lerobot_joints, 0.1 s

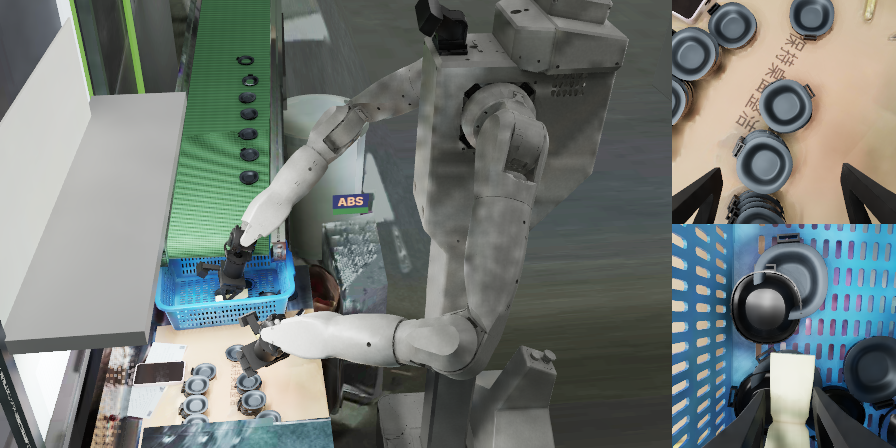R joints -51 -28 88 60 -100 -34 -33, 659 -147 73, 31 0 -95, 14 -99 5, 30. L joints 23 48 -52 -88 22 35 29, 552 204 145, 29 -41 -87, -84 -54 -2, 73. Torso joints -106. Base. Head -6 61. Camera 438 1463 1418, -5 -82 -56, -100 6 0
{"right_j1.pos": -51.0, "right_j2.pos": -28.2, "right_j3.pos": 88.3, "right_j4.pos": 60.4, "right_j5.pos": -100.3, "right_j6.pos": -33.8, "right_j7.pos": -33.4, "right_grip.pos": 33, "left_j1.pos": 23.0, "left_j2.pos": 47.8, "left_j3.pos": -52.2, "left_j4.pos": -87.7, "left_j5.pos": 22.2, "left_j6.pos": 35.2, "left_j7.pos": 28.9, "left_grip.pos": 81, "t1.pos": -105.6, "forward.pos": 0.0, "left.pos": 0.0, "turn_left.pos": 0.0, "pan.pos": -5.7, "tilt.pos": 60.5}

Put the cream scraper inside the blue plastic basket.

{"right_j1.pos": -50.5, "right_j2.pos": -26.4, "right_j3.pos": 89.0, "right_j4.pos": 57.0, "right_j5.pos": -99.0, "right_j6.pos": -32.9, "right_j7.pos": -30.8, "right_grip.pos": 27, "left_j1.pos": 23.0, "left_j2.pos": 47.8, "left_j3.pos": -52.2, "left_j4.pos": -87.7, "left_j5.pos": 22.2, "left_j6.pos": 35.2, "left_j7.pos": 28.9, "left_grip.pos": 82, "t1.pos": -105.6, "forward.pos": 0.0, "left.pos": 0.0, "turn_left.pos": 0.0, "pan.pos": -5.7, "tilt.pos": 60.6}
